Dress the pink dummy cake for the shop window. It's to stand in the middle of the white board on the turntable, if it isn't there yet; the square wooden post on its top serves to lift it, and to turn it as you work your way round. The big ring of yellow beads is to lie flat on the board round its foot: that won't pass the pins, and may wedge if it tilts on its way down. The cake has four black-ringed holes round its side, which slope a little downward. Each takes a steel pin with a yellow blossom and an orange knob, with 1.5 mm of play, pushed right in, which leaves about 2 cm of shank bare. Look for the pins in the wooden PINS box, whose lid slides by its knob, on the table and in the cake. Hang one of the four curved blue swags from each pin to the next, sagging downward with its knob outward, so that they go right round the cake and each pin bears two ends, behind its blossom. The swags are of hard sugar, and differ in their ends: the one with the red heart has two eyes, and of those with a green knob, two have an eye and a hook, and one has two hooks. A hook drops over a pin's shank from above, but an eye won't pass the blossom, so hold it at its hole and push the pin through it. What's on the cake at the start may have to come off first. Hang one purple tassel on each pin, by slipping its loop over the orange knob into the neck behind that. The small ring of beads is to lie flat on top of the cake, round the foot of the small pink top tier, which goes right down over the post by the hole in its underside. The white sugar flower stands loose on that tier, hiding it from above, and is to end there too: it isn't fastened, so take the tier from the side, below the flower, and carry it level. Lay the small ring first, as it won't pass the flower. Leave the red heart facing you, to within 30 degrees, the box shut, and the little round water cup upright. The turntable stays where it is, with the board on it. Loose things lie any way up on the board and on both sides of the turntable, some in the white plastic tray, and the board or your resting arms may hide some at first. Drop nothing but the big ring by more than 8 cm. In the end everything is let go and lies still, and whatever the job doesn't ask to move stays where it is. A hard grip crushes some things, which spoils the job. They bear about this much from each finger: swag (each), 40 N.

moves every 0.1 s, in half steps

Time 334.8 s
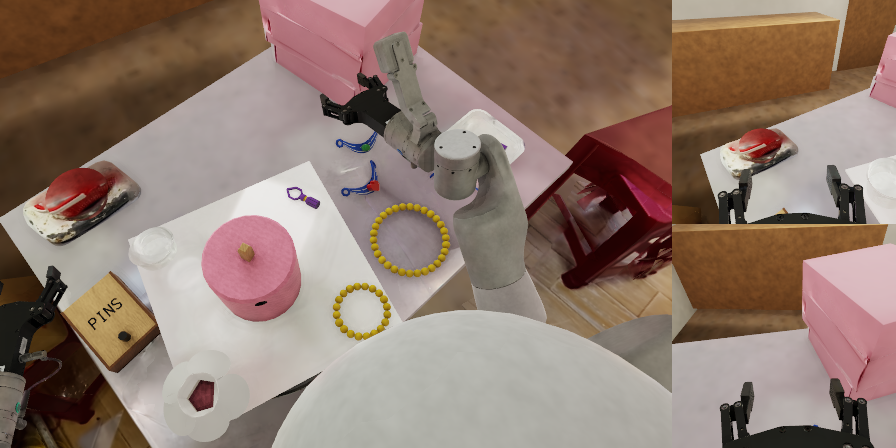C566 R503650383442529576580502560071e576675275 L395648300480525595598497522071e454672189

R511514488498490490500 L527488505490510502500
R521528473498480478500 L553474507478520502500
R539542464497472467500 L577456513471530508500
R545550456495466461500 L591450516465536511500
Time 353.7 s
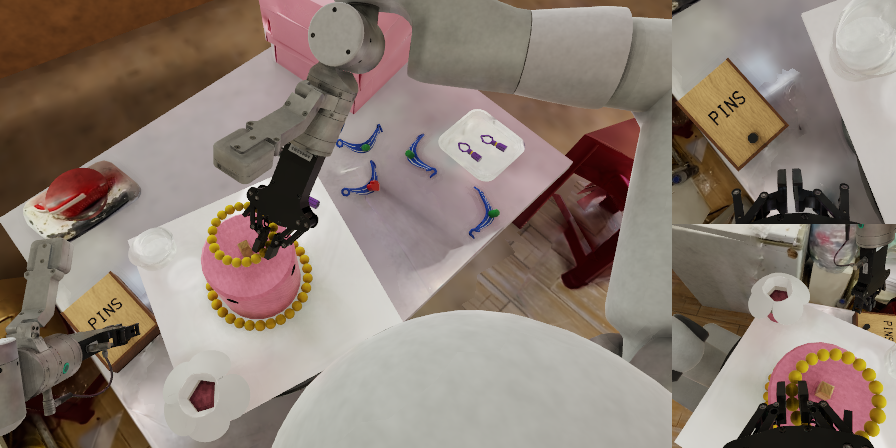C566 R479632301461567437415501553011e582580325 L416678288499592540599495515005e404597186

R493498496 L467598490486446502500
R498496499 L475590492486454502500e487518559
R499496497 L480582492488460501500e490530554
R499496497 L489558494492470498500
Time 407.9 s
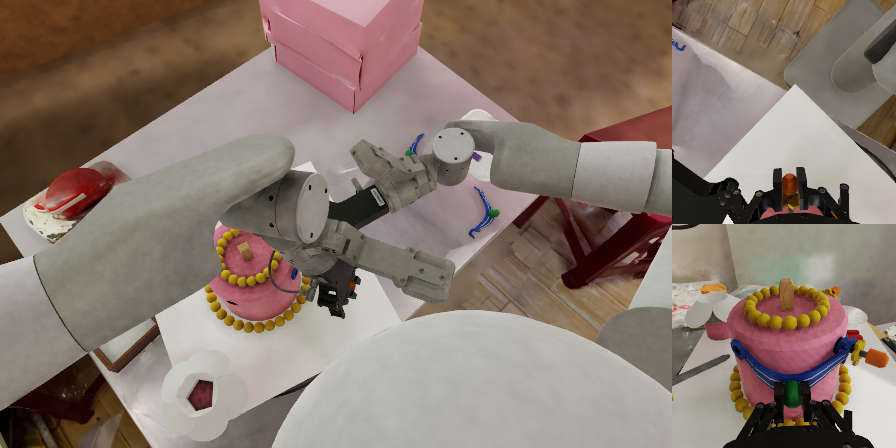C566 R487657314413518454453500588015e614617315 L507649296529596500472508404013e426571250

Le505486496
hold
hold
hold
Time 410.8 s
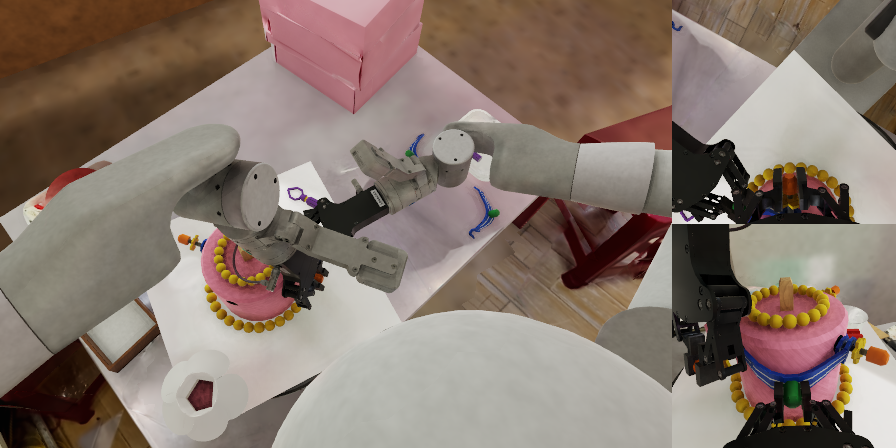C566 R487657314413517454453501589015e614617315 L496651299530596500472508404013e424568244

hold
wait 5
R500500500500500500519 L499500502500500500514
R500500500500500500519 L500500500500500500513
R500500500500500500515 L500500500500500500510
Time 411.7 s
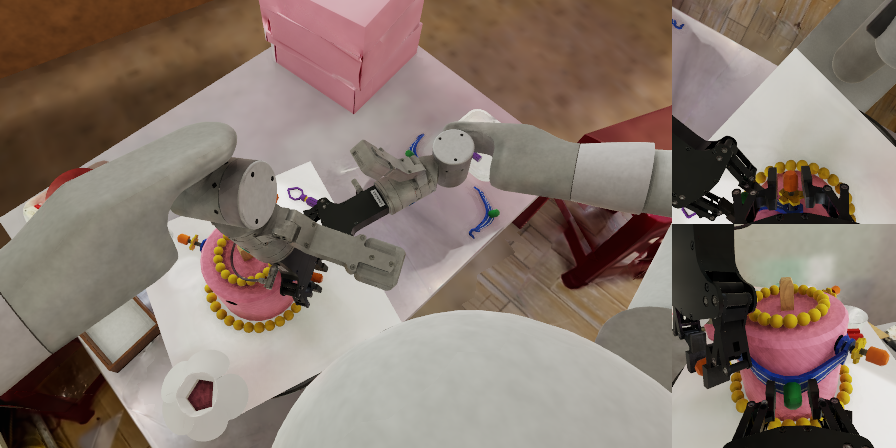C566 R487657314413517454453501589031e614617315 L496650300529596500473509404023e424568244

hold
hold
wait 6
R516498508 L494484499
R531494518 L489466499
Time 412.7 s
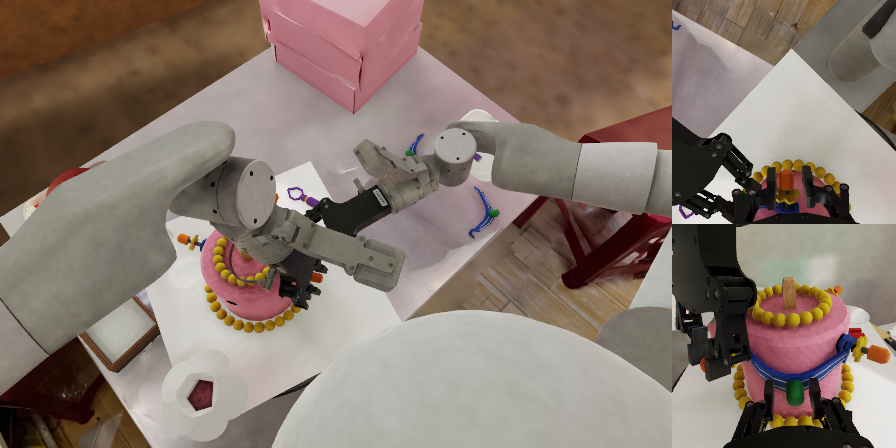C566 R489657314413516453453501588033e614617314 L495649299529596499472508404024e424567243

R543492529503500499500 L480448508504506502500
R546490533507496499500 L472442510504512505500
R530492529522486500500 L461446518509526509500
R512496524534476500500 L451454524512540515500e522466489
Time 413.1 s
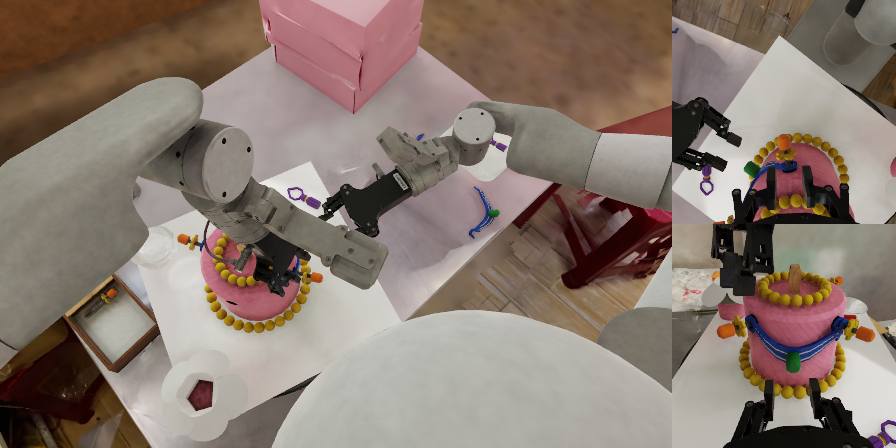C566 R497657319417523448446493584033e616615314 L489638301524597499457509410024e425563241

R499494520538470500500 L449462525511546517510e528466494
R494496520543468500500 L447468524510548521510
R493496519543468500500 L449474521508548520507
R491494518543468500500 L455476517507548517500
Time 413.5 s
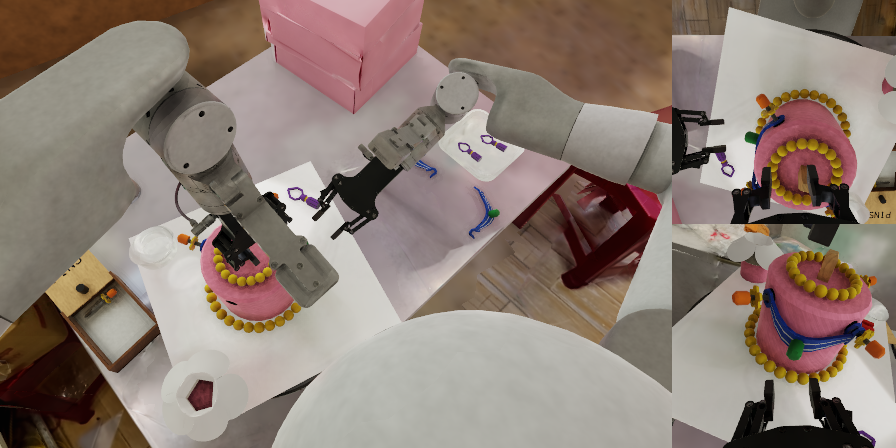C566 R497658322432541440428472563033e608613319 L478632305511599498426507433034e430558240

R493494519543466500495 L459482515506542519500
R493494519543466500495 L465486511505538516500
R491494518543466500500 L476492508503528511500
R492494516543466500500 L481494506503516508500e524478492
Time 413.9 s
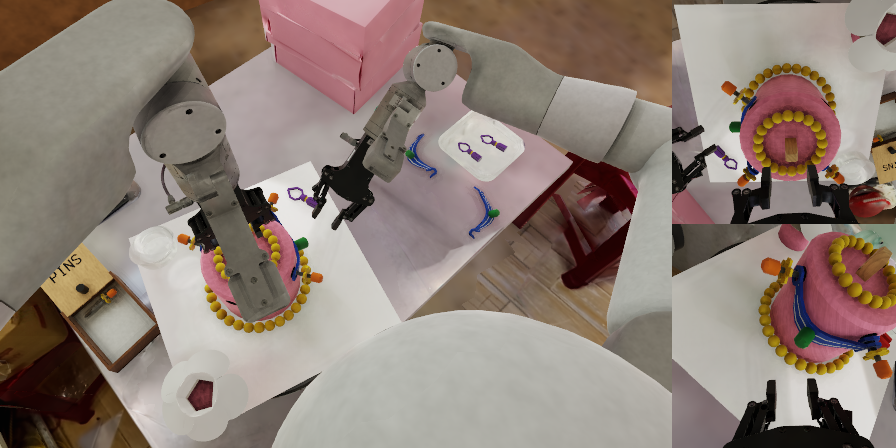C566 R497658325446558439416459535029e600610324 L472630307502600500412502452034e434553239

R492494516543466500500 L492498503500508504500e531472492
R493494517543466500500e463450515 L495496502
R492494516543466500500e467442512 L496498503
R494494520544466498500 Le527478491
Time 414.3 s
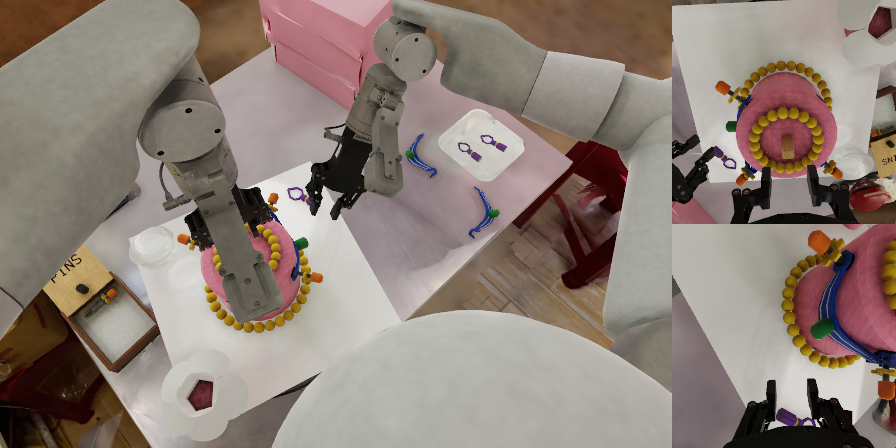C566 R496659329463579451411455495029e592602327 L472630307501600500411500455034e439549238

R493494517544466498500 Le535474489
R495498513544466498500 L495498502
R494494512543466500500e480454499
R494494512541464499500e481448497
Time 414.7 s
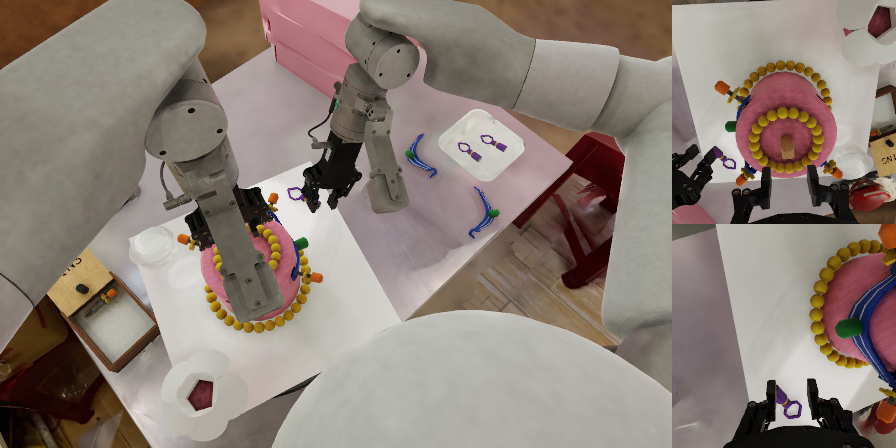C566 R496660333474592470416463460029e588596327 L471629307499600500411499455034e442547237

R496494516544464498500 Le520486492
R493496514543466500500 Le522484493
R494496511541466499500
R494496511539464498500e492466494
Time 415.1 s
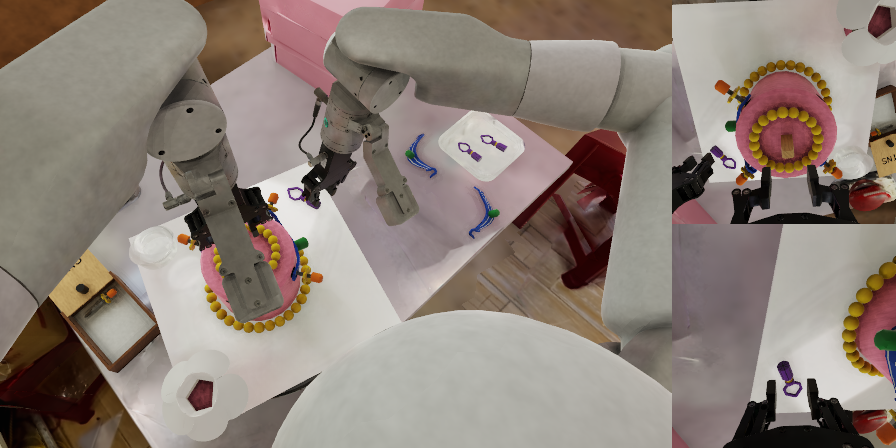C566 R495660337480598495429482431029e586591327 L471629307500600500411500455034e444546237

R494496508535468498500e495462493
R497494510535474498500
R497496505525480499500
R497498501513486500500
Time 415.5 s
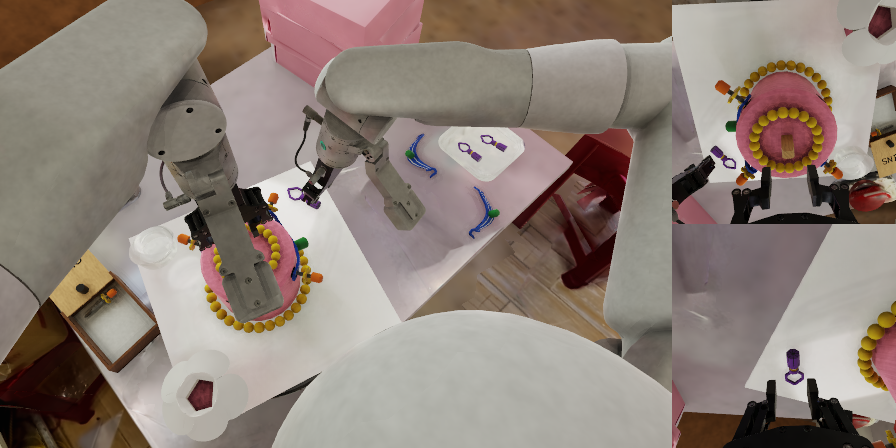C566 R495660339481598512442499419029e586588326 L471629307500600500411500455034e445545237

R498500499506494501500e500484496
Re500482496
R501496503
hold
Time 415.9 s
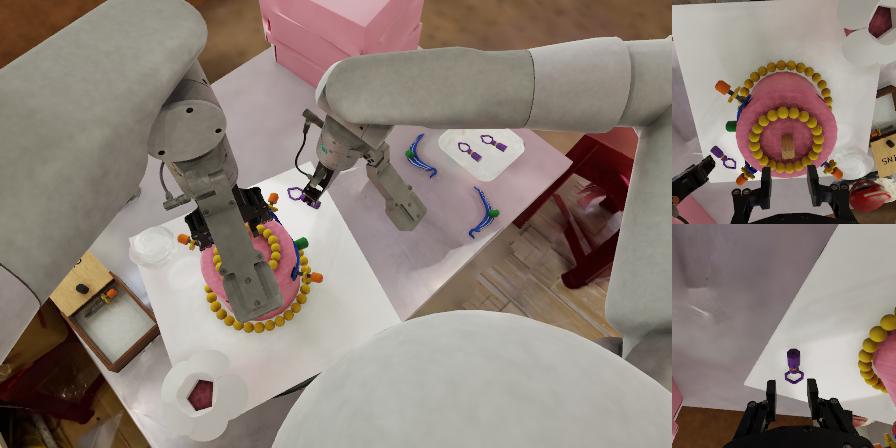C566 R494660339481597514444501417029e585586326 L471629307500600500411500455034e445545237

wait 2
R493520501498498499500
R489536503
R491542500
R495526497
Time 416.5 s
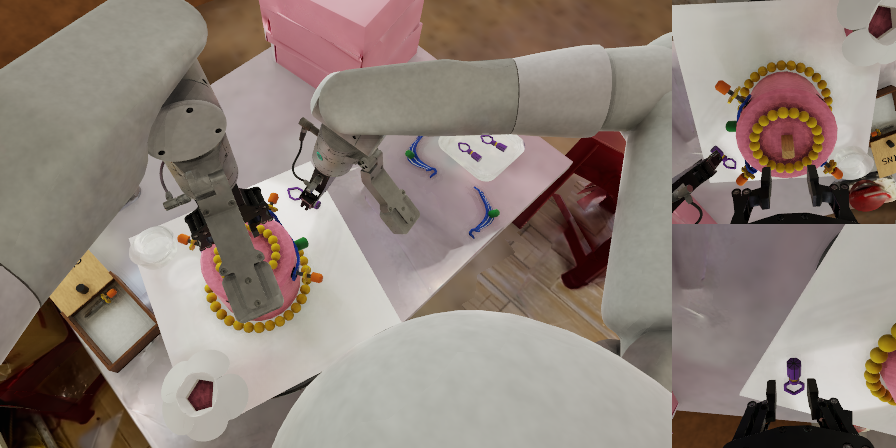C566 R493666339481597514445501417029e584589327 L471629307500600500411500455034e445545237

R495522497
R493520501e487500502
R496520500498498499500e487498502
R496516503
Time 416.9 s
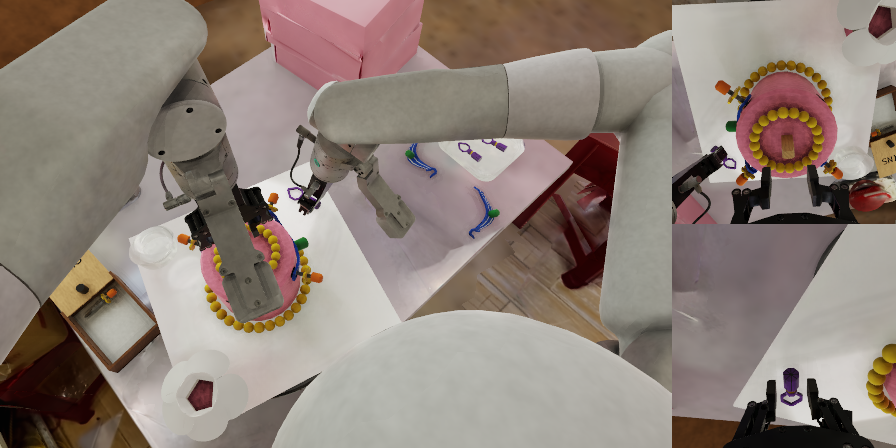C566 R492669339481597513445500416029e582589327 L471629307500600500411500455034e445545237

R496512503
R497514501
R499516502
R499516502
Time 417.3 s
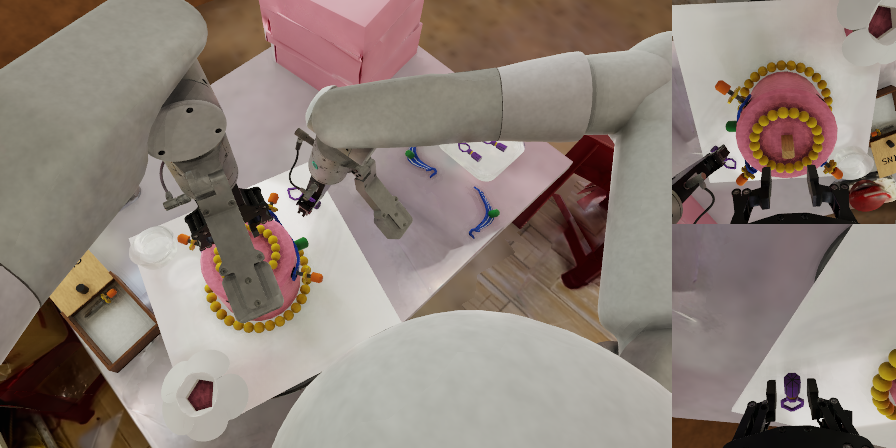C566 R491672340481597513446501416029e581591328 L471629307500600500411500455034e445545237

R499512502498500499477
R500506500500500500477
R500502500501500498486
R501502498501500498493
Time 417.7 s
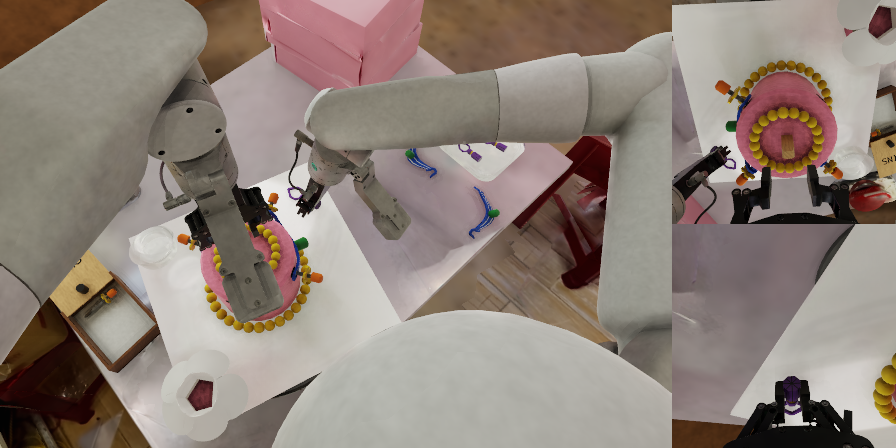C566 R491672340481597513446501416014e581591328 L471629307500600500411500455034e445545237

R500502500500500500492
R500502500500500500492
hold
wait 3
R503482499
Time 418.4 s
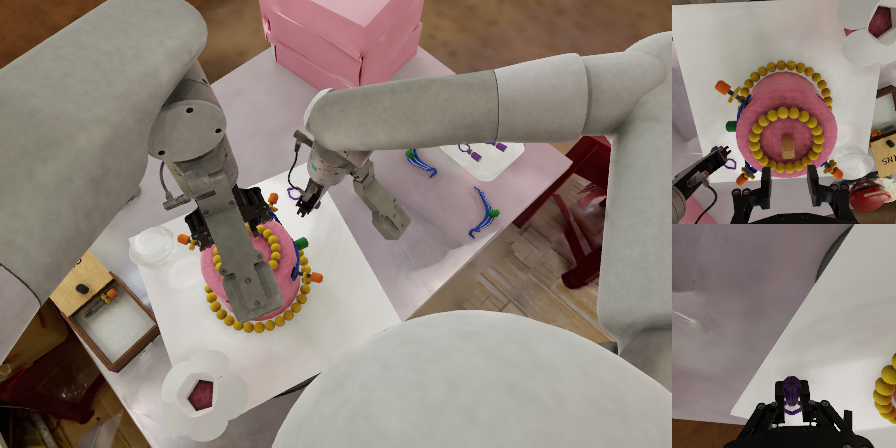C566 R491672340481597513446501416014e581591328 L471629307500600500411500455034e445545237

R503464499
R502444501501498507490
R504436500502496513490
R518448491501490528490
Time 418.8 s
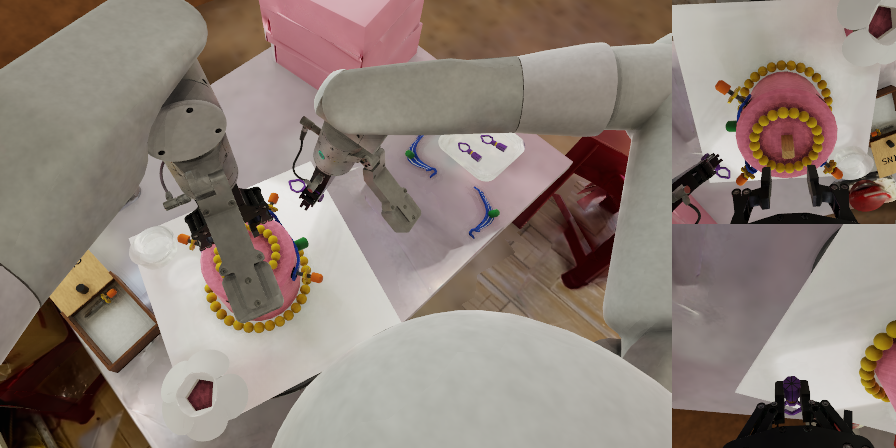C566 R492663339475596513448498414014e588589325 L471629307500600500411500455034e445545237

R529464483502486539490
R544480476501486546490
R544486471501484550490
R543490470501484550490
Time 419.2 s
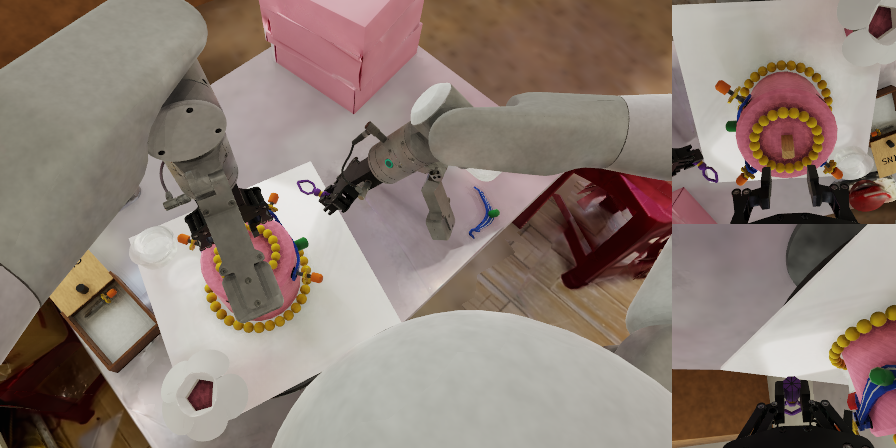C566 R498658334442581509464485408014e614600315 L471629307500600500411500455034e445545237

R539494468505486547490
R534496466506486548490
R531498462505486547490
R530500464506488546490
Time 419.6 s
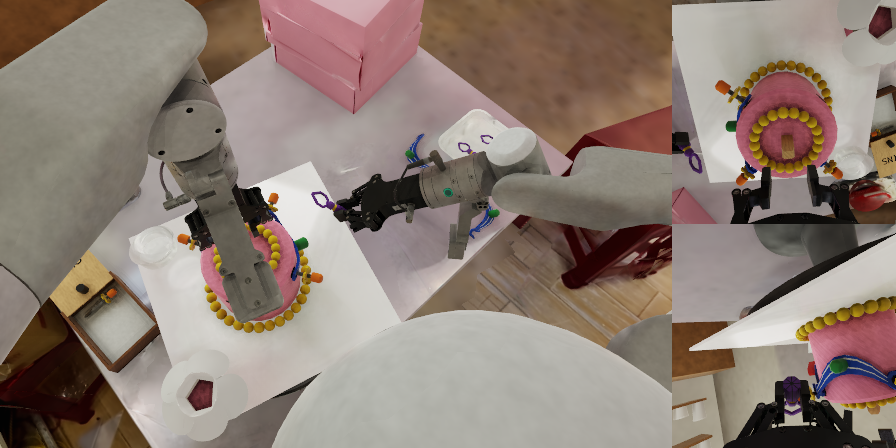C566 R502655327418558505481481404014e631605298 L471629307500600500411500455034e445545237

R527500465507488547490
R525504457507488547490
R520506452508490545490
R510512433509494543490
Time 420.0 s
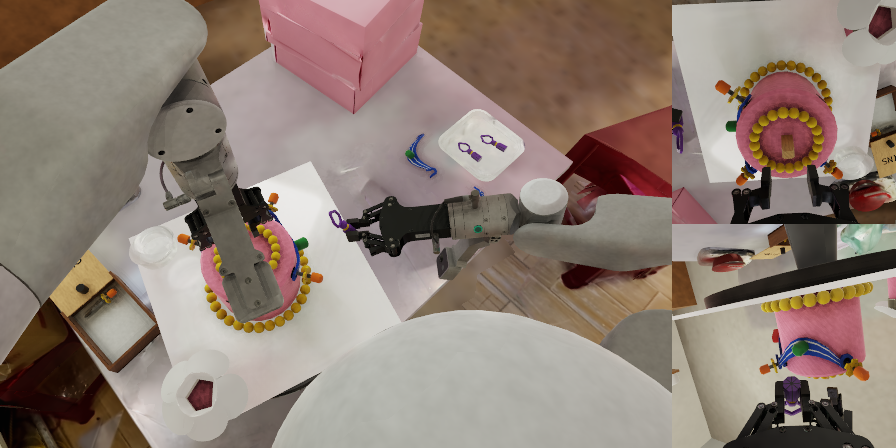C566 R506653317402520500498487401014e636604289 L471629307500600500411500455034e445545237

R500516414511498544490
R489518404509500539490
R484520404507502531490
R487516426504500522490
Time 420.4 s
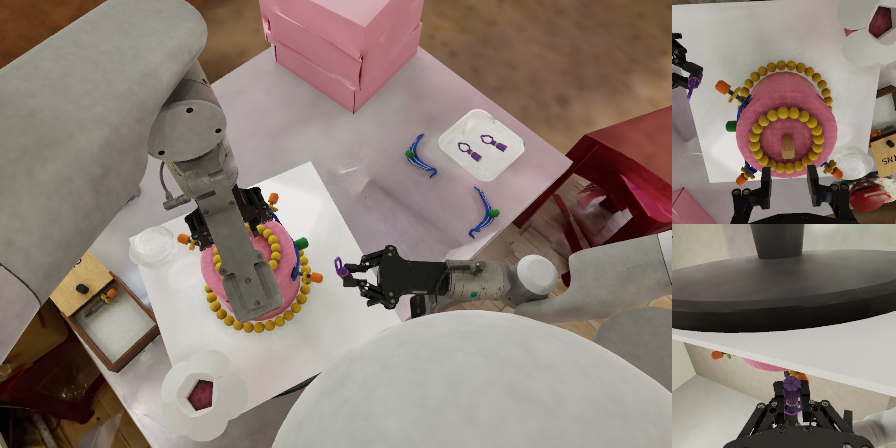C566 R504655300400493502499496400014e632609297 L471629307500600500411500455034e445545237

R492512446501498516490
R497508476501500507490
R497504492
hold
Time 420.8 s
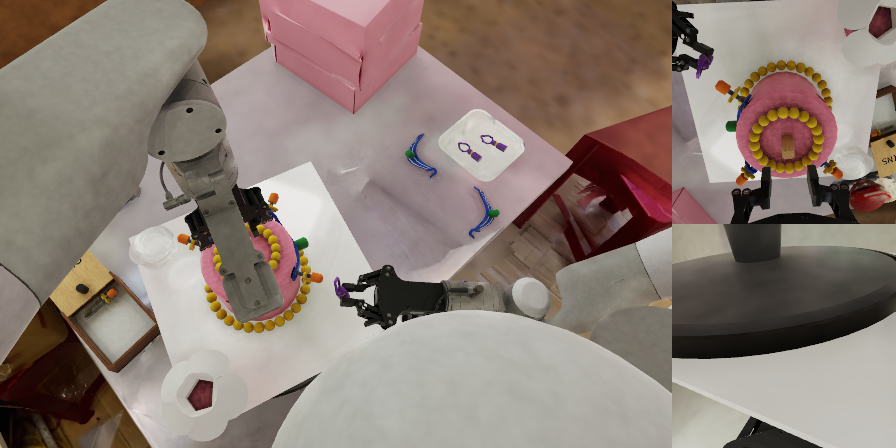C566 R503657295401488502499496400014e629612301 L471629307500600500411500455034e445545237

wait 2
R489498508499496502490
R479498514499492502490
R477496513501492503490
R481496510
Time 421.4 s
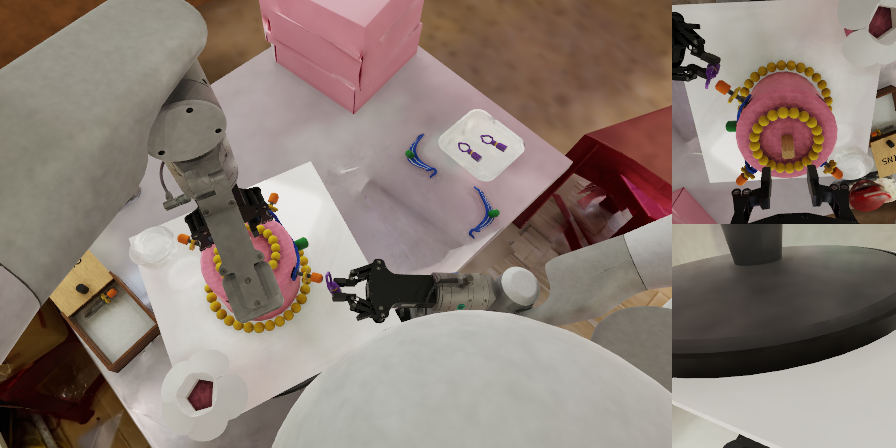C566 R500657297401487498503494400014e627614304 L471629307500600500411500455034e445545237

R483498507
R484500505
R484500505
R483500507
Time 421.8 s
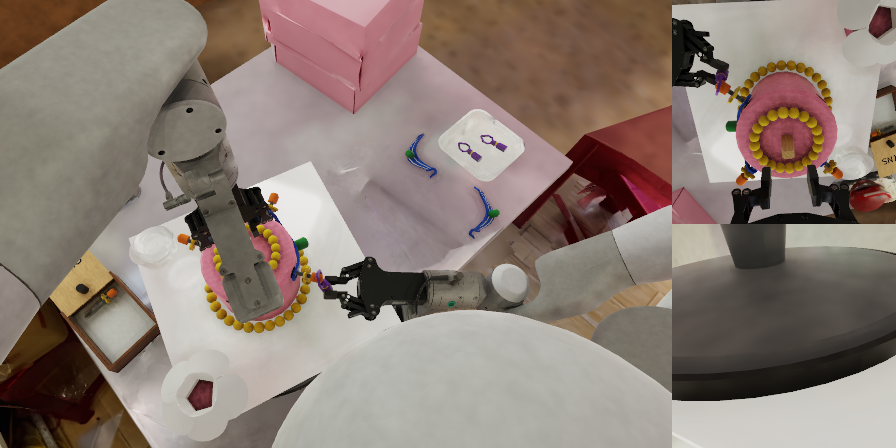C566 R497657297401487498503494400014e624615306 L471629307500600500411500455034e445545237

R488498505
R491498504
R487500507
R486500506
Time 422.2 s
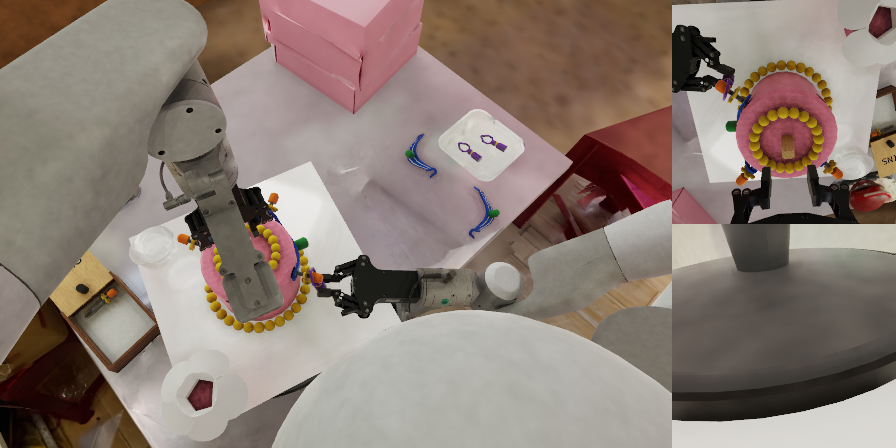C566 R495658298401487498503494400014e623616307 L471629307500600500411500455034e445545237

R494502503
R499506502
R501506503
hold
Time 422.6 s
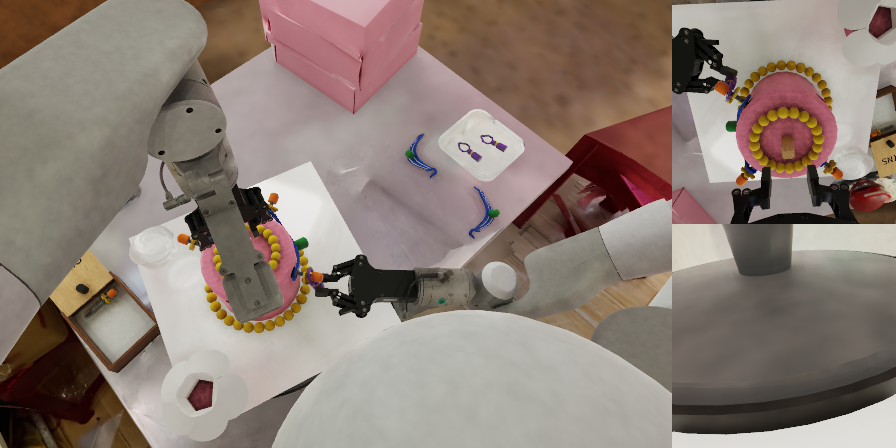C566 R494658299401487497503495400014e622617308 L471629307500600500411500455034e445545237

hold
hold
R500500500500500500518
R500500500500500500518
R500500500500500500514
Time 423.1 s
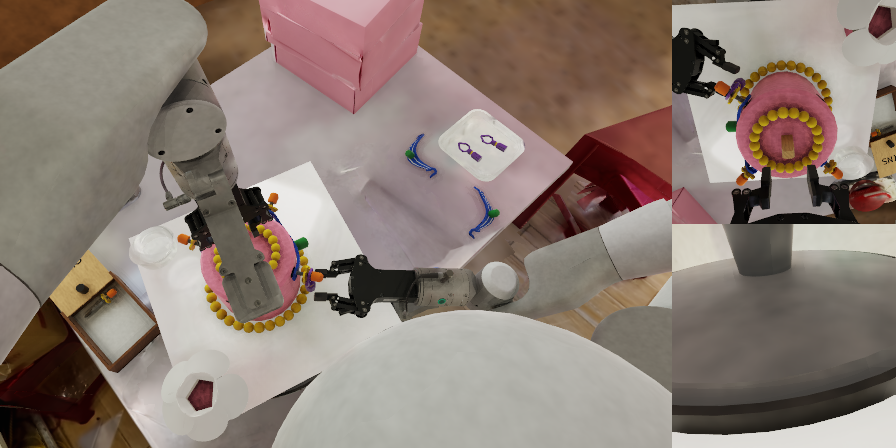C566 R494658299401487497503495400028e622617308 L471629307500600500411500455034e445545237

hold
hold
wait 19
R518502500 L500520500
R536504501 L500542500500496500500
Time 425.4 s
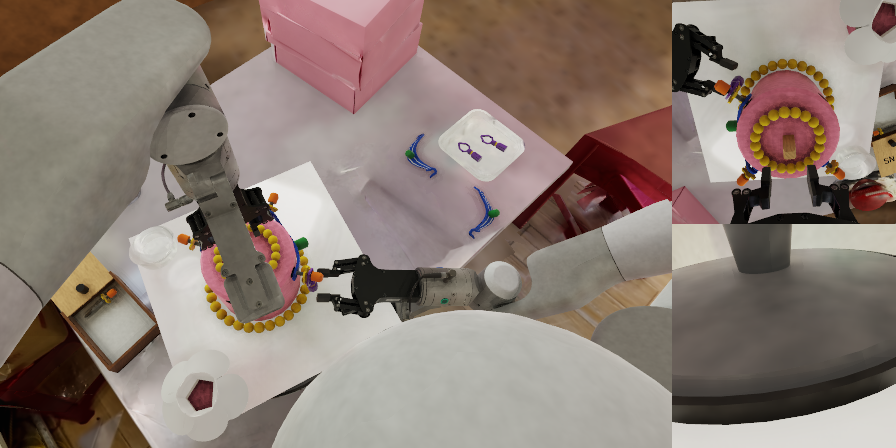C566 R496658299401486497504495400030e623616307 L471632307500600501411500455034e445546237

R554510505 L499552497
R563512508500502496500 L499550497
R559524547500508478500 L499538497497498501500
R548526581499512463500 L499528497e486514513
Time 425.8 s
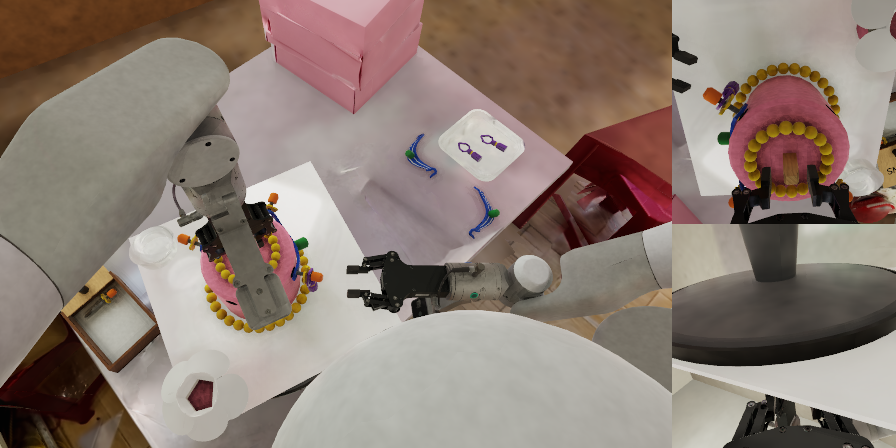C566 R507663304400498499501493400030e631610298 L471640307499600500412499453034e444548240

R541520607502516458500 L500522500e486514511
R537518616502518454500 L504520497
R536518613503518452500 L501510498499500497466
R533516605503518452500 L501502498499500497466
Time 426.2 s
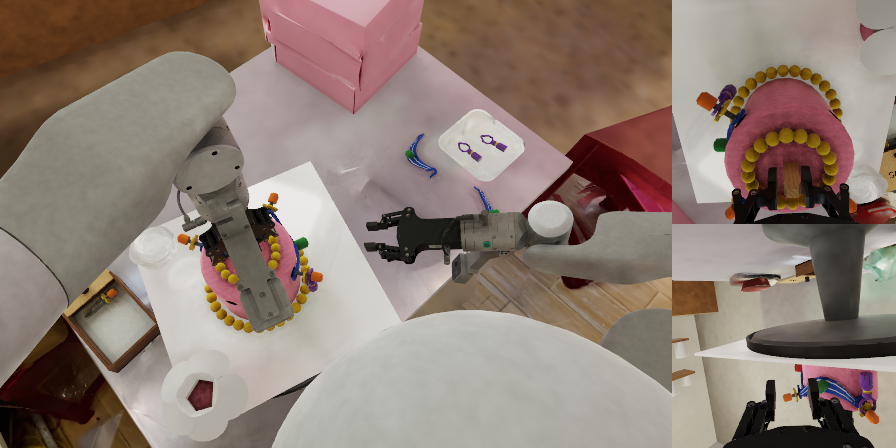C566 R516670325407535510487493401030e637604288 L471643307499600499412499453018e442549241

R530520599503518452507 L500500500500500500478
R526522593502518454507 L500500500500500500487
R523526586502518454505 L500500500501500498487
R521530581502518454500 L500500500501500498487
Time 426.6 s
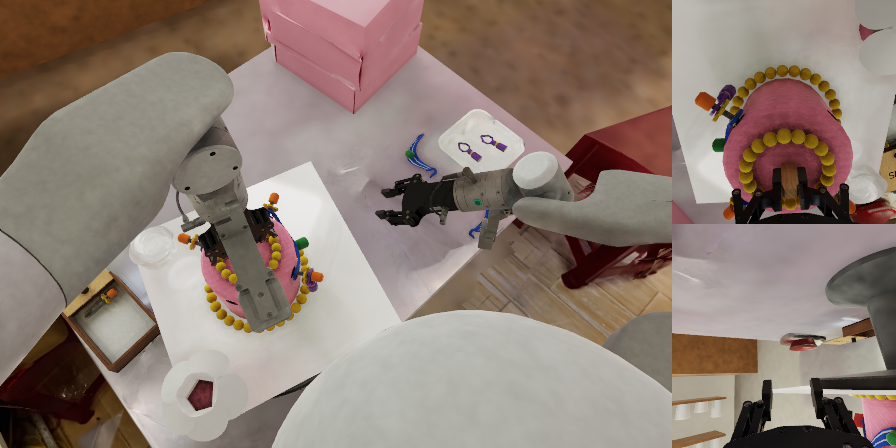C566 R523678343428566521472500404036e635605292 L471643307500600499412499453014e442549241

R518530577500518453500
R519532575500516453500
R518534579502516454500
R521540581500518453500e427524579
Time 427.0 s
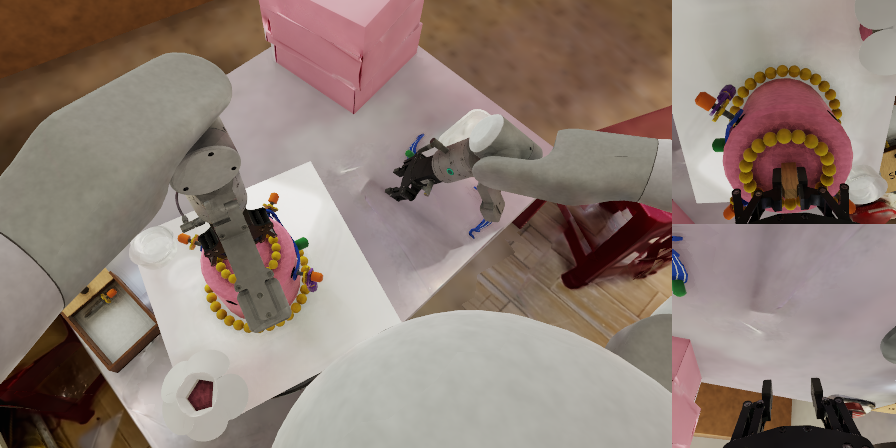C566 R529686360460587529460512409036e624606307 L471643307500600499412500453014e442550241

R520546583501516451500e414528579
R523562577496516451500
R524564584498516452500
R526564593501516451500
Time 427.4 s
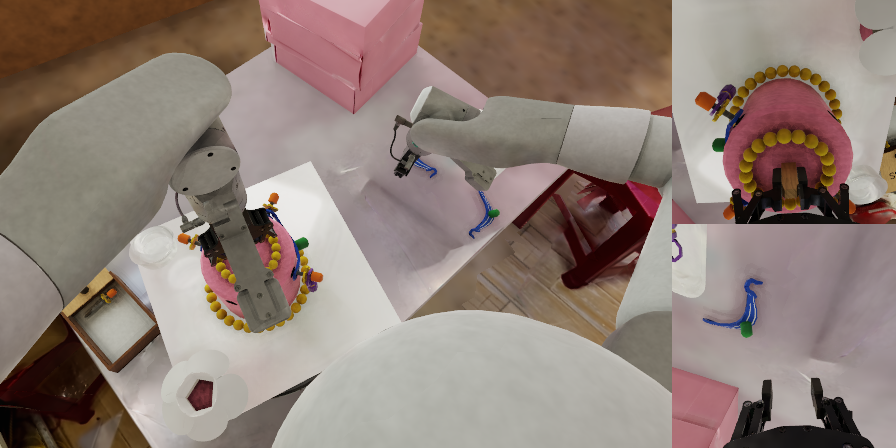C566 R535696376493595531456525414036e607610320 L471643307500600499412500453014e442550241

R526562581499514454500e368494555
R521552572501512460500e362480543
R512524563504508471500
R504512545503504481500
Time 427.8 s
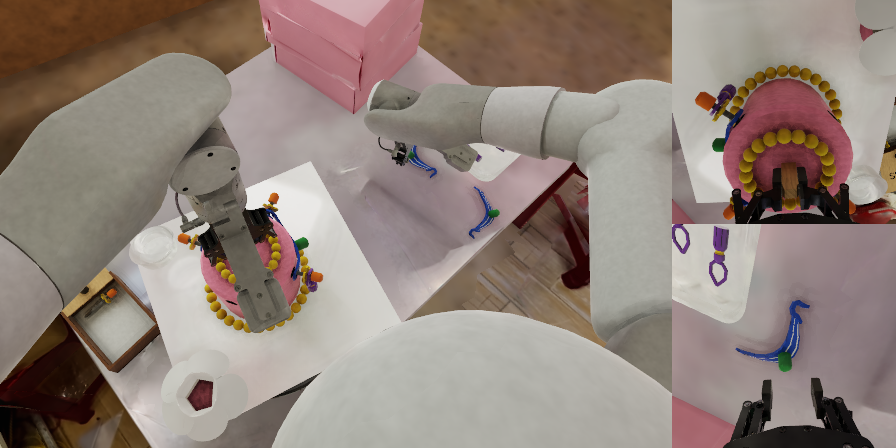C566 R541707391524593529457537418036e582610329 L471643307500600499412500453014e442550241

R503508520501502489500
R503504504e483494502
hold
R501496507
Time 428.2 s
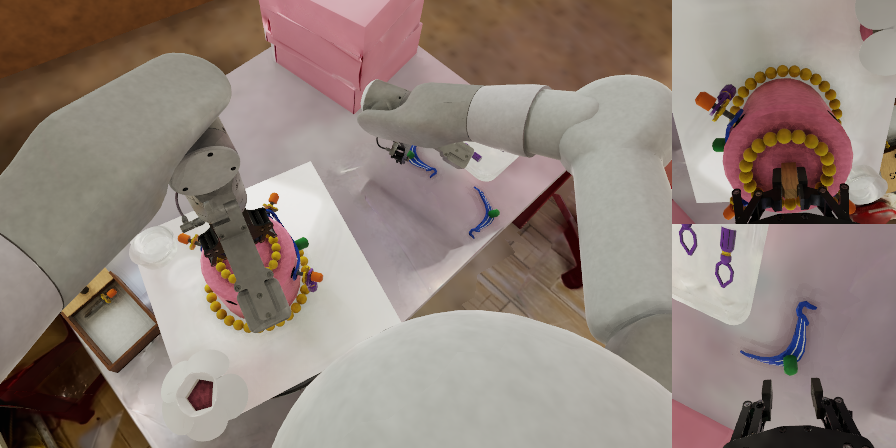C566 R541708392527592529457539418036e577609329 L471643307500600499412500453014e442550241

R500498504
R501498503
hold
hold
